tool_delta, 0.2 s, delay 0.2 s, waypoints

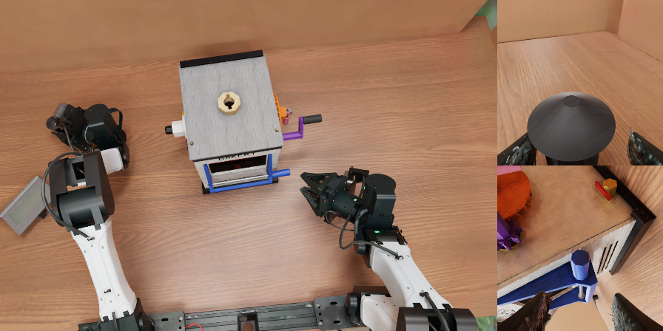R 126 819 247, -74 38 56, 7 86 -50, 36. L -523 904 443, -93 18 33, 33 -2 94, 59. Camera 947, -1 94 34, 100 1 0

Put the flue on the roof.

R500500500499500500499 L499497503500500500496
